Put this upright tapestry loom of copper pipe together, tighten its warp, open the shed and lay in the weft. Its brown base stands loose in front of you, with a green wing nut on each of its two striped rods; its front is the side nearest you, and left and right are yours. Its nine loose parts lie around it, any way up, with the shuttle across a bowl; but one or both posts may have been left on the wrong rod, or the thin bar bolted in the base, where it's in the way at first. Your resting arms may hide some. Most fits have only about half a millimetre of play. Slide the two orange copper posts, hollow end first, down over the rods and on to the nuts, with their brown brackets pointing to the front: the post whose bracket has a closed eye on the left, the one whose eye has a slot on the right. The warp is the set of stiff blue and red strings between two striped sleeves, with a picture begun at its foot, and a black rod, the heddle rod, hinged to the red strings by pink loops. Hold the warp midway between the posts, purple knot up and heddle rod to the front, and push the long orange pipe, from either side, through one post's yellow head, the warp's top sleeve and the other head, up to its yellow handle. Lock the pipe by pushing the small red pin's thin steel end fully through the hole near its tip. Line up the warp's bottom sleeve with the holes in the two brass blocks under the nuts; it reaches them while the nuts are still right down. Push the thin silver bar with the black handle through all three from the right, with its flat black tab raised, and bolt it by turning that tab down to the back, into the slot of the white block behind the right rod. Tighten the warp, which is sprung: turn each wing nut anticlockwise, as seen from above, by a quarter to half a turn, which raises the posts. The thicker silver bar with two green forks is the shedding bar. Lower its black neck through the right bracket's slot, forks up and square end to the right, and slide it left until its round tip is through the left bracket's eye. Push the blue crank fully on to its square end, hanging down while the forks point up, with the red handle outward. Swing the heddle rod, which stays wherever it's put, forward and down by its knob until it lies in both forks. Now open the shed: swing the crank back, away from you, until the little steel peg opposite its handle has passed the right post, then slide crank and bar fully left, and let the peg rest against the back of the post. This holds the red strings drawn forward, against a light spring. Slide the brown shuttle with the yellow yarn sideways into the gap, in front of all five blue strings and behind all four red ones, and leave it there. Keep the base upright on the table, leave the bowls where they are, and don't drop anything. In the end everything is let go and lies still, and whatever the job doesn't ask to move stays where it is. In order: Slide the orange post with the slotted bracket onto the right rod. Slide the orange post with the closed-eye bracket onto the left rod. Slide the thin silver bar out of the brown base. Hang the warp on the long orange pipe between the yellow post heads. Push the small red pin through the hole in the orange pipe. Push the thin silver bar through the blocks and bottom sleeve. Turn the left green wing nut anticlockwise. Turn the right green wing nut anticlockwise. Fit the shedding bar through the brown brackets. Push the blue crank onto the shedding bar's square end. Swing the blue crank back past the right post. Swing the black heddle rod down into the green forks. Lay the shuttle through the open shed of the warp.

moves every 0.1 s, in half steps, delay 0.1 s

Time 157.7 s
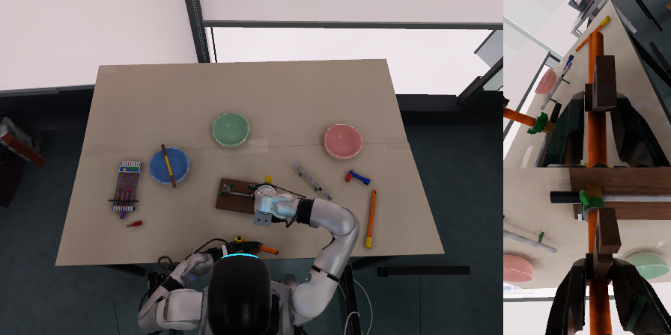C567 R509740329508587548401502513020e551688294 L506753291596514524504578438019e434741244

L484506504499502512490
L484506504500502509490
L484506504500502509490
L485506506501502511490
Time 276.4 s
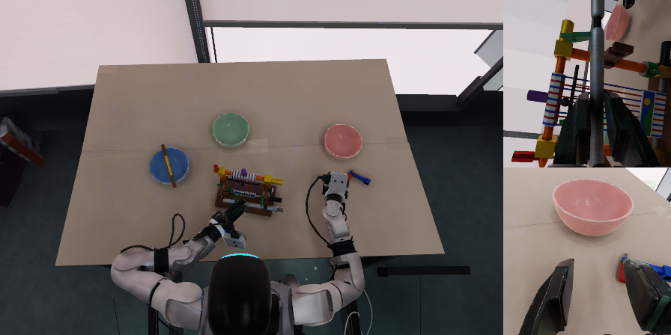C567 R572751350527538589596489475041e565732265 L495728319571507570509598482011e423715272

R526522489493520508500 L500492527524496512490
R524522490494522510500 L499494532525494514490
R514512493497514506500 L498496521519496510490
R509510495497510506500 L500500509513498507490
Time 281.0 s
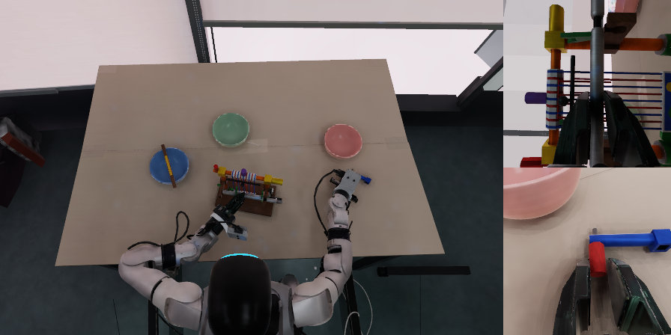C567 R586763352544549575587497451014e558732274 L495730325567501574499600500011e426719274

R489442497510494477490
R483458498514490466490
R484460499517490460490
R483464502519488459490
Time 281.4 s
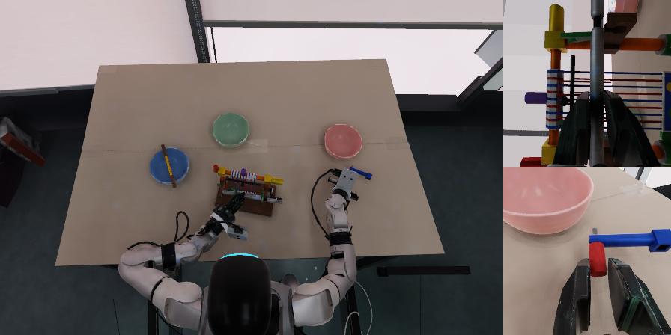C567 R583755352546539579588487455014e561732271 L495730325567501574499600500011e426719274

R479468502519488459490
R476472501517486460490
R473472500516484458490
R471474497516484458490
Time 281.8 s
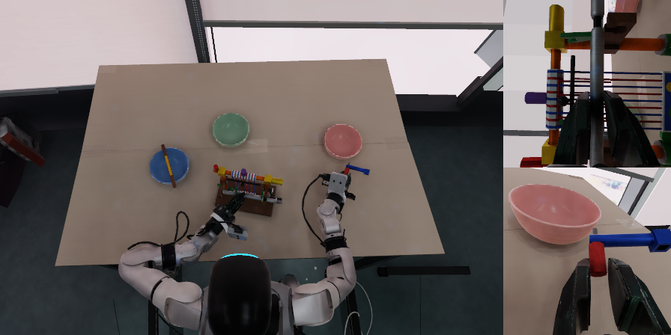C567 R578751352547520586587469461014e561734268 L495730325567501574499600500011e426719274

R470474493517484460490
R469476489516484460490
R467476488517482462490
R467474483517480462490
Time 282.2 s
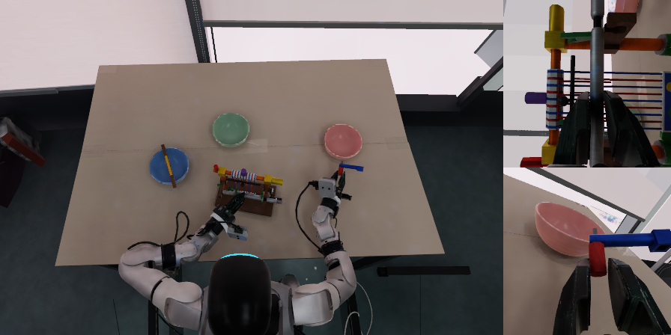C567 R571747350540502592581452466014e561735266 L495730325567501574499600500011e426719274

R469472480517480462490
R468474478517480462490
R466474477517478464490
R467474474516476465490
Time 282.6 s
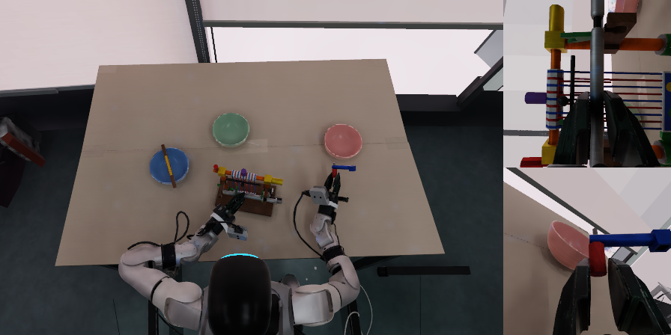C567 R564743347526486596573438471014e563735263 L495730325567501574499600500011e426719274

R469478471516476465490
R467476470514476466490
R466476468515474468490
R468478465515474468490
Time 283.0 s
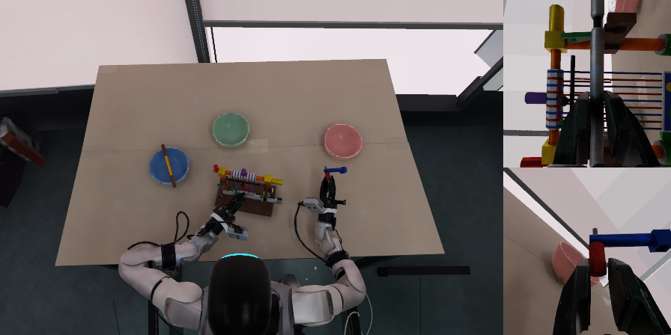C567 R558740342507474596562425476014e565733261 L495730325567501574499600500011e426719274

R467480463514472470490
R468486460514472470490
R470488459514472470490
R469492457512470471490
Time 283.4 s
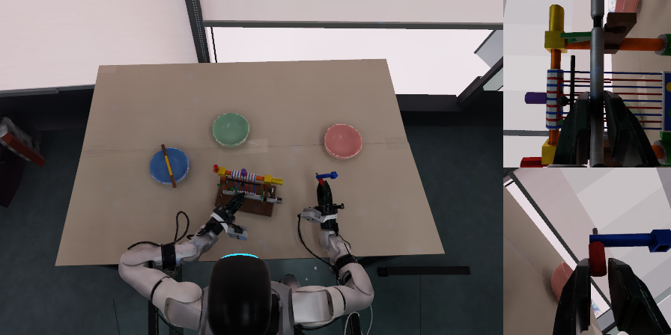C567 R551737335484467593550416479014e569729259 L495730325567501574499600500011e426719274

R472496454512470471490
R471498452511470474490
R473502451511470474490
R474504450510468475490
